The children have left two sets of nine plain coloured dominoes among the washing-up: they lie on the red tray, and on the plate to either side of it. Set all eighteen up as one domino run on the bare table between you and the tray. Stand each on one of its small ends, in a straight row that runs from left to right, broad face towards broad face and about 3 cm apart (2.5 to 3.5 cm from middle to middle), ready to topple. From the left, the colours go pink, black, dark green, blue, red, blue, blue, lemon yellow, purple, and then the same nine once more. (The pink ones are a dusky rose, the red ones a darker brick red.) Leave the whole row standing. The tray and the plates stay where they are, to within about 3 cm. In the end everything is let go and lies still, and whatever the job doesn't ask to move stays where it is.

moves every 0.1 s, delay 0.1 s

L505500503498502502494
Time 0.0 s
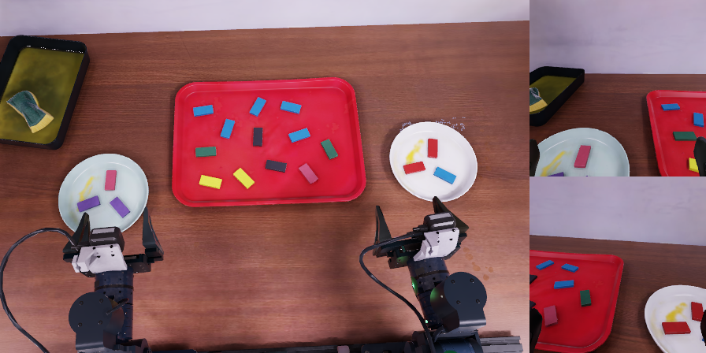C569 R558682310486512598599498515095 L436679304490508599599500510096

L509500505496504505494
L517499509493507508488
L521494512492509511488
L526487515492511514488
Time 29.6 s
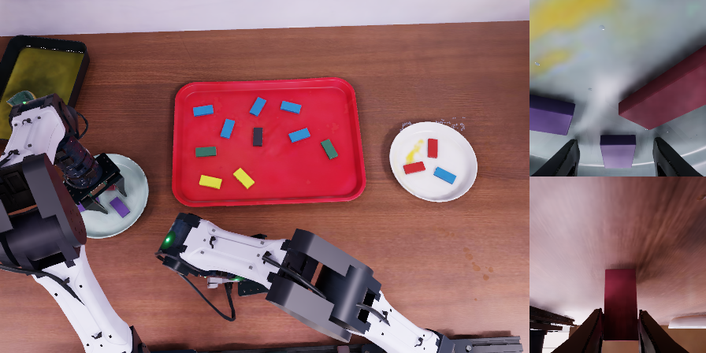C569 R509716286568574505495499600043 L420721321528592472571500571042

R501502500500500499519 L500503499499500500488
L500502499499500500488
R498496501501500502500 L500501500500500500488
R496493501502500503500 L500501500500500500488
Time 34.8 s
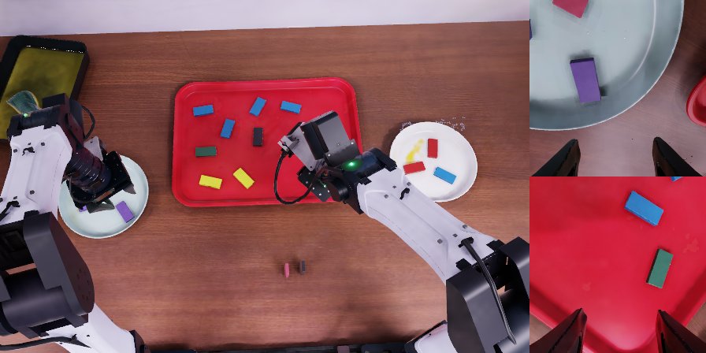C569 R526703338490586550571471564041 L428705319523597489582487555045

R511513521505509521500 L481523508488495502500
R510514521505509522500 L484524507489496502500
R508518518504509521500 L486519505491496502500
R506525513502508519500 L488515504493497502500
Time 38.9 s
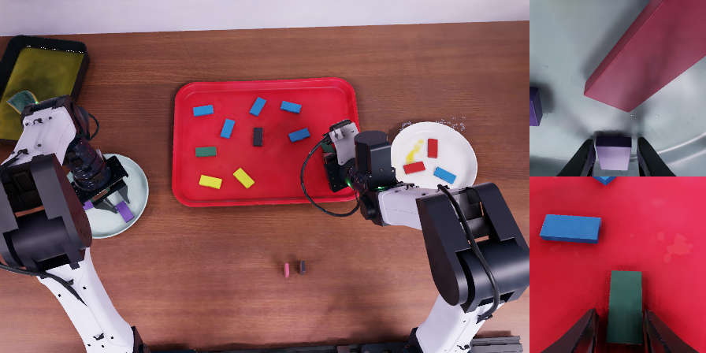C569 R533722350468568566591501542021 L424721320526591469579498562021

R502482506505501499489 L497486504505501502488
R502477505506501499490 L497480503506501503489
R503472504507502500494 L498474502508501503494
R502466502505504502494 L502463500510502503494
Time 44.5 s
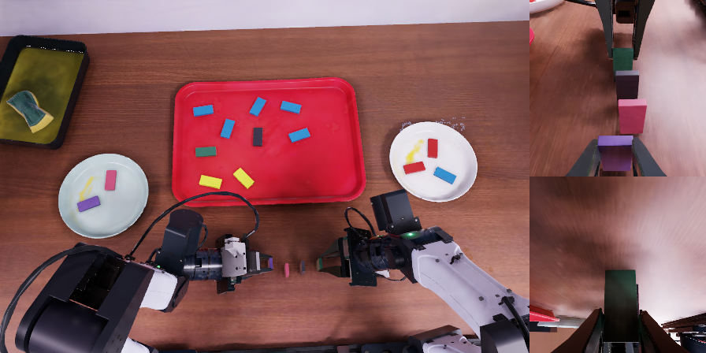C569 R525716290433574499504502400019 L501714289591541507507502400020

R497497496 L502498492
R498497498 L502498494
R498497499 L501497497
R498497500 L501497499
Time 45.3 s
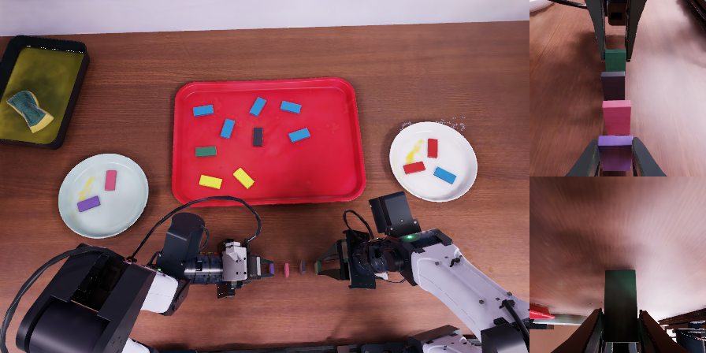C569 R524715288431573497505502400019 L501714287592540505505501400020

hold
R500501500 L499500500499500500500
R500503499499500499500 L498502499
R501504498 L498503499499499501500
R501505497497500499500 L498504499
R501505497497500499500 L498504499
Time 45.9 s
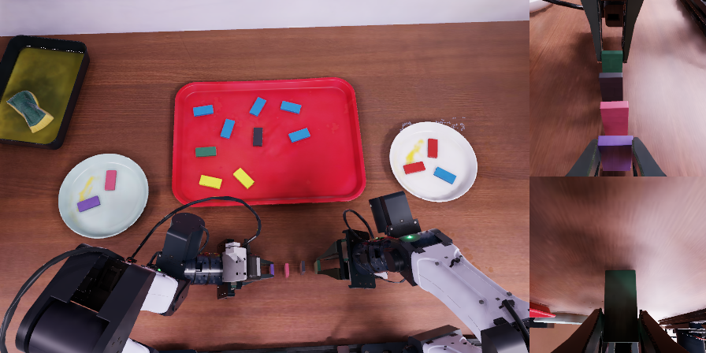C569 R524715289431573498505502400019 L501714286592540504505500400019

R501505497497500499500 L498504500499499501500
R501504498 L498504501
R501503498 L498504501
R500503498498500499535 L499504501499499501534
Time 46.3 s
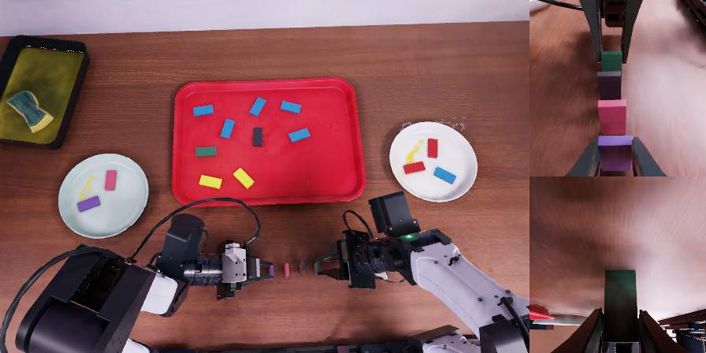C569 R524716288431573497505501400027 L501714286592540504505500400027

R501503498498500499535 L499504501498499501534
R501503498498500499519 L498504501498499501519
R500502499 L498504501
R503497500503501500500 L497499501501499500500
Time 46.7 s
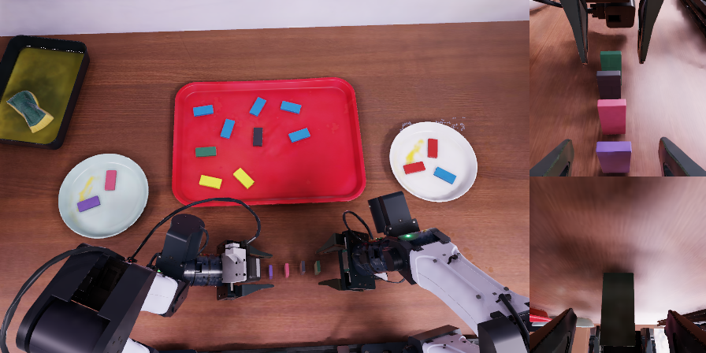C569 R524717288432573496505500400053 L501714286592540504505499400053

R506492502506503501500 L495494502503498499500
R511488504509502501500 L492489504505496500500
R514486507510500501500 L490484506508495500500
R515488507509491499500 L492485509510495503500
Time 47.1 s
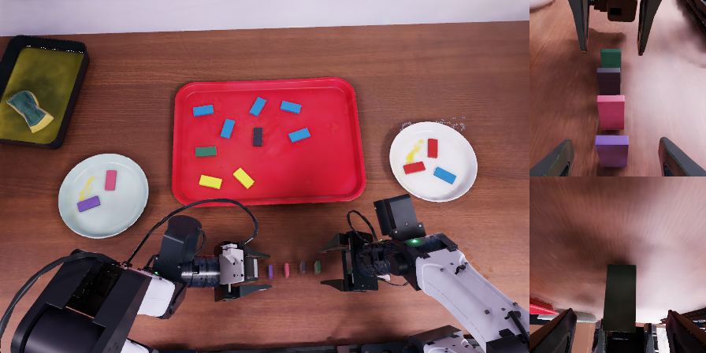C569 R526714288431573501503504400053 L499712286592540507507501400053

R513488509510482499500 L493489509509496507500
R511485517513475499494 L493492511510496510500
R511484522516472500494 L495488517513497511500
R512486521517470500495 L496485523516498512494
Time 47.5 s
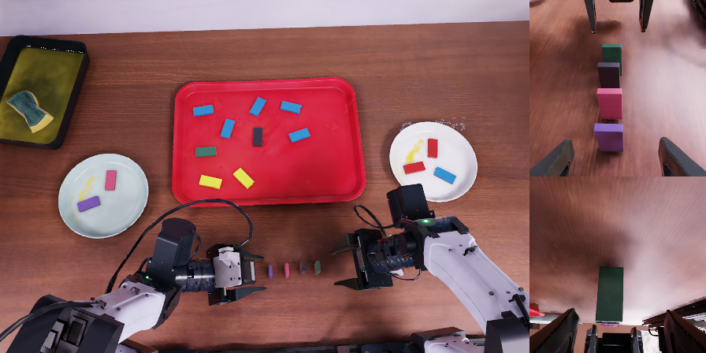C569 R531712288434574488520502402048 L496712285587548510511501401053

R513488521517469500500 L497483527518498514494
R516491521517469499500 L497483527519500515495
R518493522517469498500 L497483527519500517500
R520495521516469497500 L497484528518501517500
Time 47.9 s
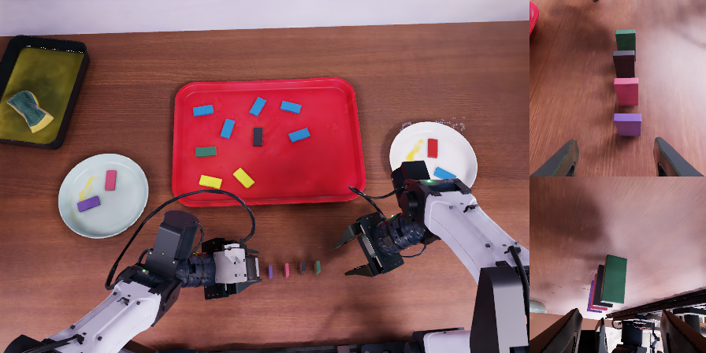C569 R534708291438574475546509412046 L494710288578561514510511401046

R521496521515469496500 L498484529518502517500
R522497520515469496500 L498484529517502518500
R523497520514469496500 L498485528516503518500
R524497520513470495500 L497486529516504518500
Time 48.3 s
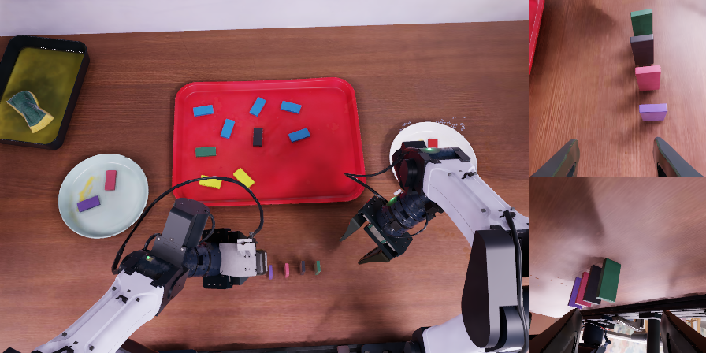C569 R538706295448578464569514429046 L493707293566573518504521402046

R525498520512470495500 L497487529515504518500
R525498520511470495500 L497489527514505519500
R526499520511470495500 L497489527513506519500
R527499521511469495500 L497489528512506519500
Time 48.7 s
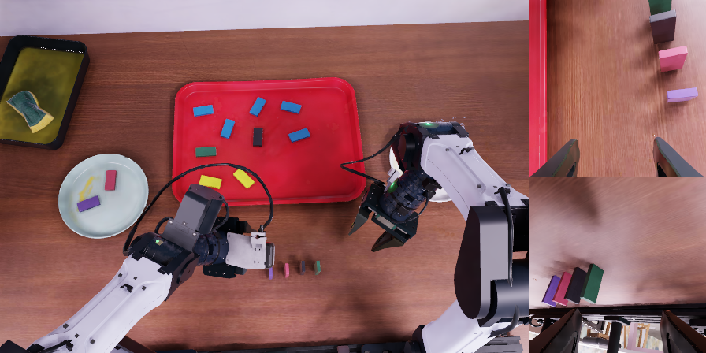C569 R544705299461582458586516452046 L492706298553582521494528404046

R527498520510469495500 L498489529512506518500
R528498521509469495500 L499489528512507518500
R528499521509469495500 L498489528511507518500
R529499522508469495500 L498490528511508518500
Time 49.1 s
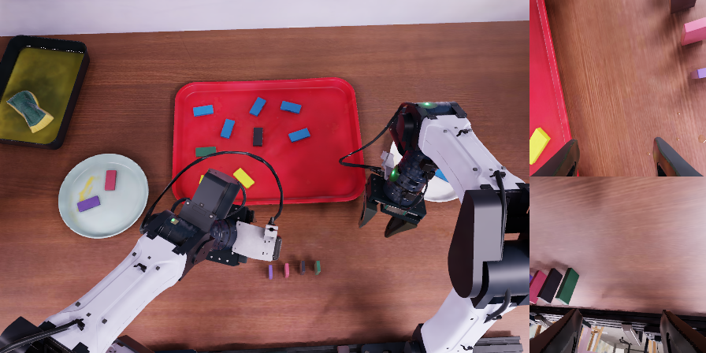C569 R550705304475586455596516478046 L491705304538590523482531407046

R530498522508469494500 L498490529511508518500
R530498523508469494500 L499491528510509518500
R531498523507469494500 L499491528509509518500
R532498524506469494500 L499491529509510518500
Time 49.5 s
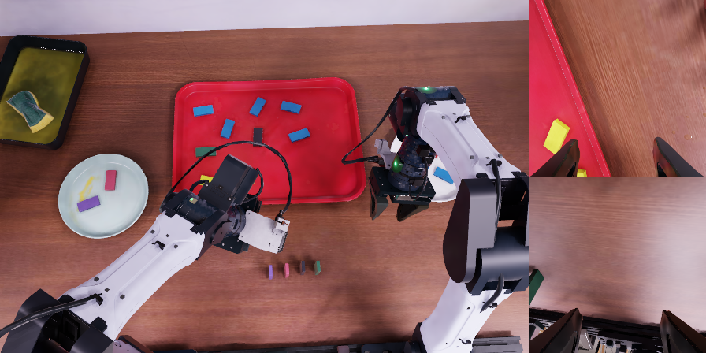C569 R557705310491589456599513506046 L491705310523594524469530410046

R533499524506469494500 L499491529509510518500
R534498526506469494500 L499492530508510518500
R536498527506469494500 L499492530508510519500
R537499529506469493500 L499493531507511519500
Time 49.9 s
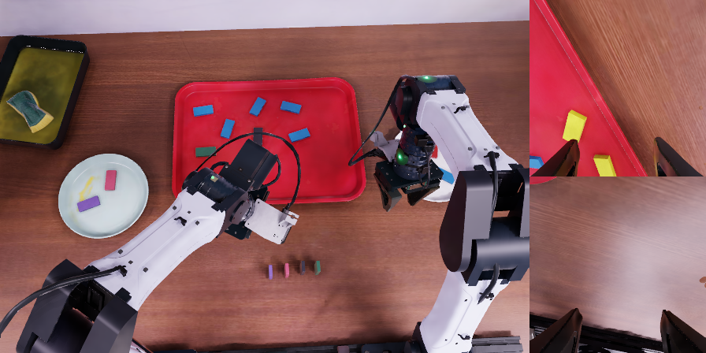C569 R564705316506591460594509534046 L491706316508596525456526414046

R538500531506469493500 L499494532507511518500
R540500534506469493500 L499496533507511518500
R542501535506469493500 L499497533506512518500
R543502536505470493500 L500500533506512518500
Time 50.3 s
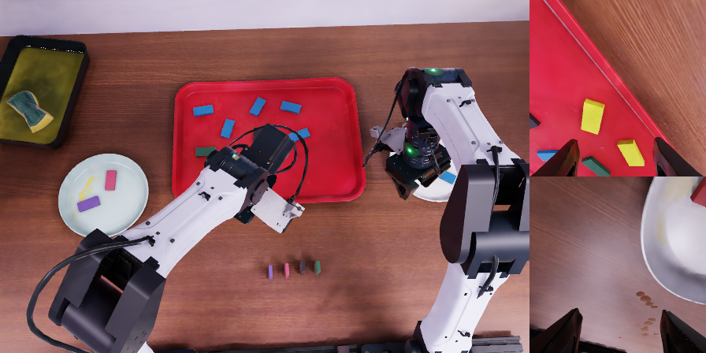C569 R574707324519593470581503559046 L491707324494596527444519419046

R543503535504471493500 L500502532506511517500
R536502529502477494500 L499500526505509514500
R532504524501480494500 L499501521504508512500
R528506522502484495500 L500501519504507510500
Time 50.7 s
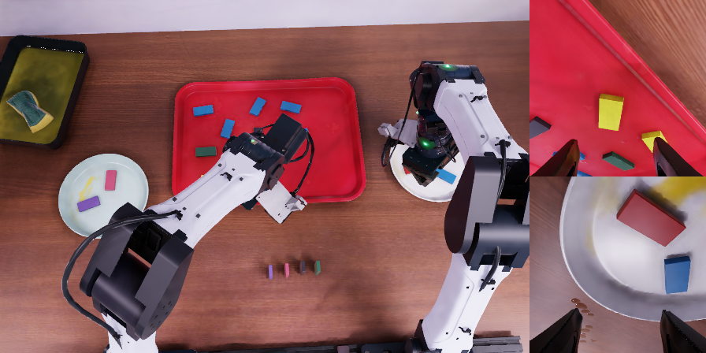C569 R584710333528594480564497577046 L490711331483594530434511425046

R525506520502486495500 L501502517504506509500
R523505517501488495500 L501502515503505508500
R519503513500490496500 L502500513503504506500
R516504511500493496500 L502499512503504504500
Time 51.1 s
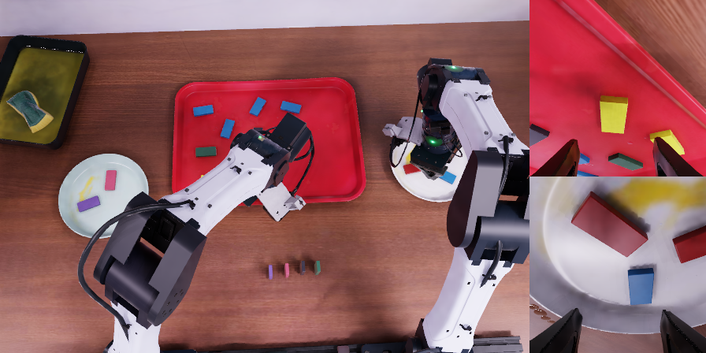C569 R588713337531594483557496582046 L490714333478593530432507427046

R514504510501495496500 L502499510503503504500
R513504509501496496500 L503499510504503503500
R512505507500496496500 L503500510504503503500
R512507505500496496500 L503500509503503503500
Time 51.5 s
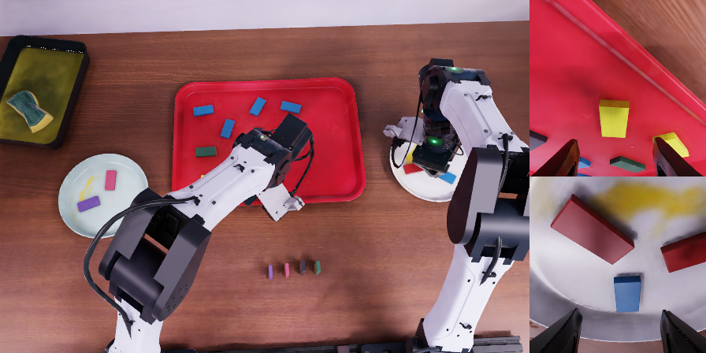C569 R589714339532594486554495584046 L490715334477592531430507429046

R512507504500497497500 L502502507502503503500
R511505501499498497500 L502501507502502503500
R510505498498498497500 L502499507503502502500
R509505498498499497500 L502497506503502502500
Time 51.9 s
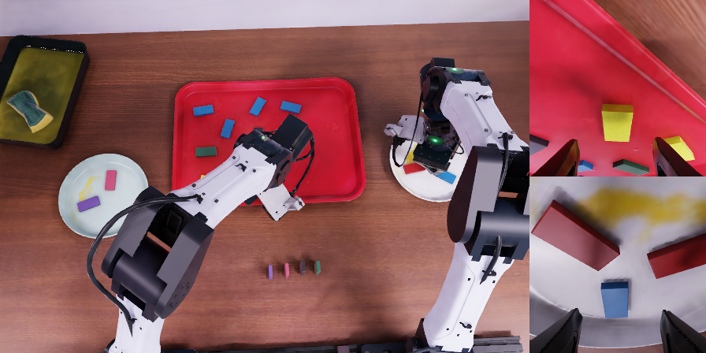C569 R590715341532594488552493585046 L490716334476592531430506429046

R509504497497499497500 L502497506503502502500
R509504497497499497500 L502497505502502502500
R509503498498499497500 L501497505502501502500
R508501499499499497500 L502497505
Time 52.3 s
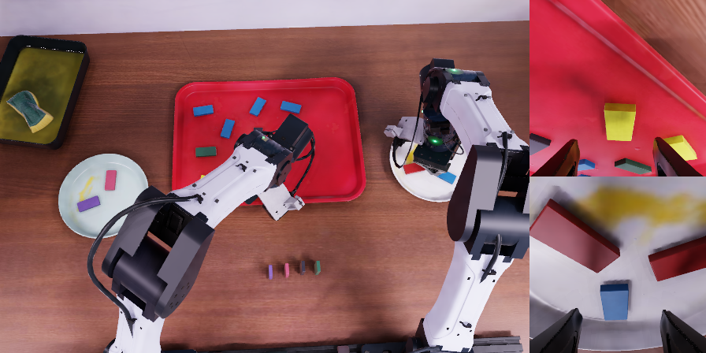C569 R591716340534593487552493585046 L490716335476592532429506430046

R505500499 L502497504
R502501499 L502497504
L502498503
L501499501
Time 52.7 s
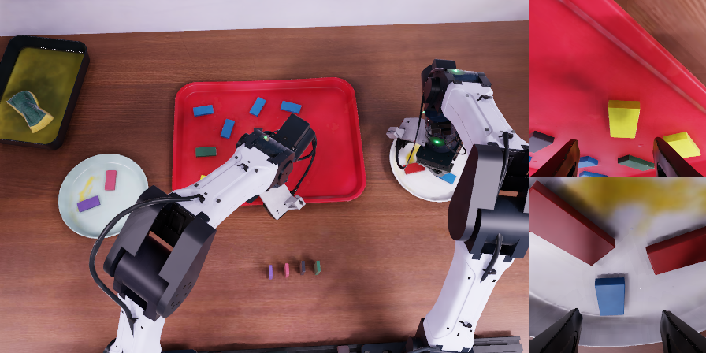C569 R592716340535593487551493586046 L490715336475591533429506430046

hold
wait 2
R500508498498500501500 L499508497498501502500
R500516496495500501500 L498516495496501503500
R500519494494500501500 L497520494495501503500
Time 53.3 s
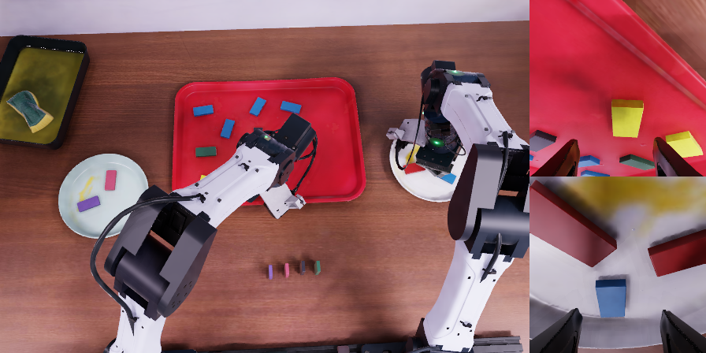C569 R592719339535592484551496586046 L490718335474591531428503430046

R499518494494501501500 L497519494495500503500
R500509497497501501500 L497512496497500502500
R500505499 L498507497
R500503500 L499503498
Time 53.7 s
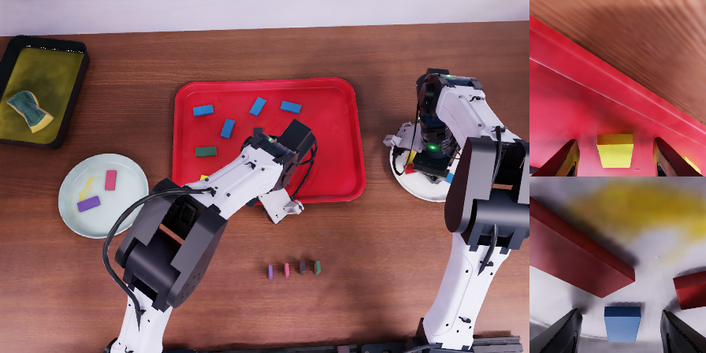C569 R592722338535592481551498586046 L490721334472591529428500430046

R500503499 L499503498
R500503499499501501494 L499503498499500500494
R500503499499501501494 L499503498499500500494
R500503499499501500488 L499503498499500500488
R499503500499500501488 L499503498499500500488
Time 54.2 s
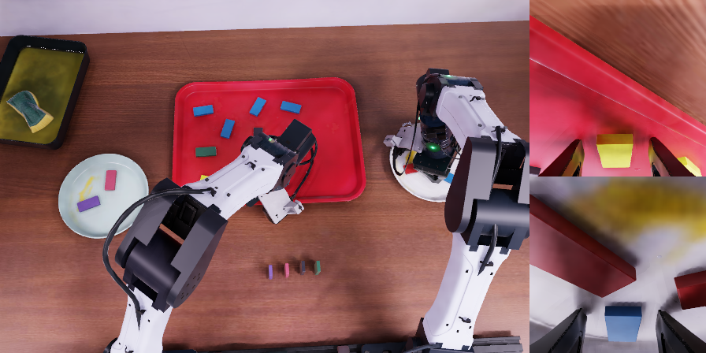C569 R592722338535591481551499586033 L489721334471591529428500431033

R499502501500500501488 L500502498499500500488
R498501501500500501488 L500501498499500500488
R499493503503500501488 L501492501502500498488
R499485507505500500488 L503483503504500497488
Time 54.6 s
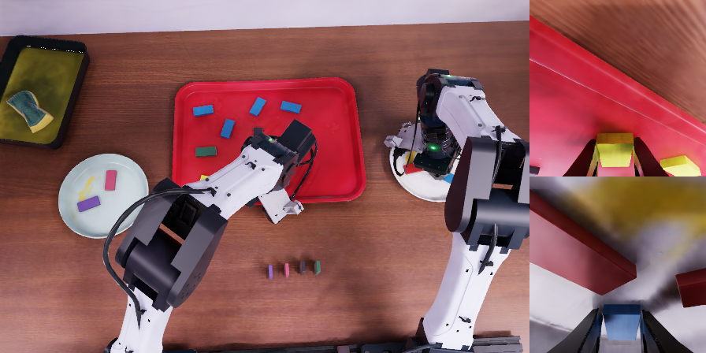C569 R593722337536591480551499586020 L489721335471591529428500431020

R498480506506500500490 L503478502504500496489
R498475505508500500491 L502473500505500495494
R495467503509499504494 L502466498505498491494
R491459499510497507504 L501463495504495487494
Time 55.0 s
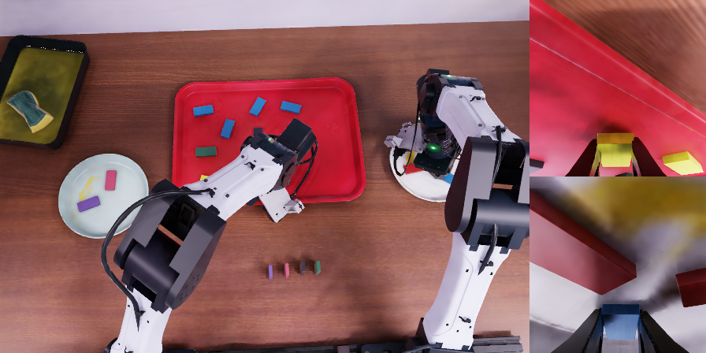C569 R593721337535592481551499586019 L490718335473591531428503431019

R485454494512495513500 L500465490501492482504
R479454488511492517500 L499468486498489478500
R474460483510491521500 L496472482496487476500
R470466481510490522500 L497473480496486475500
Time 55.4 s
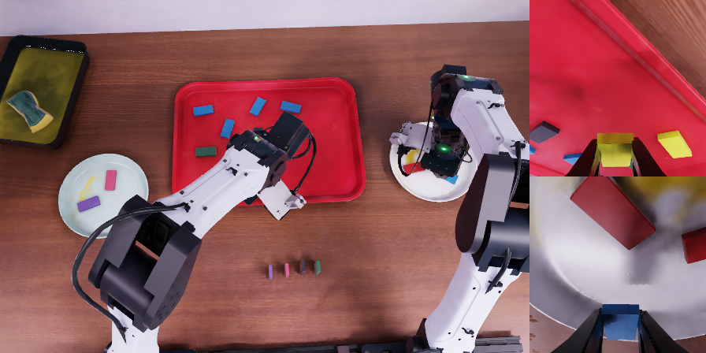C569 R589712334523597489548499587019 L490710332488595530435515426019

R467472478510489523500 L498477475495486474500
R464475477510489523500 L500479474494486474500
R464477478510489523500 L500481473494486473500
R463479478510489524500 L501483473494487473500
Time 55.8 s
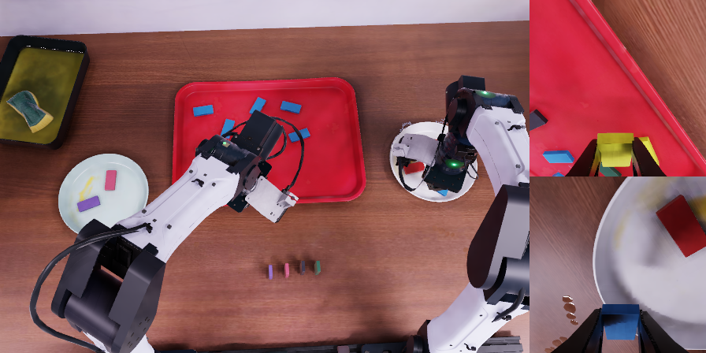C569 R581708324502600493541505591019 L489706325506597524449524417019

R463481478511489524500 L501485471493487473500
R463482477511489524500 L501486471492488473500
R462483477511489524500 L502488470491488473500
R462484478511489524500 L503488469491489473500
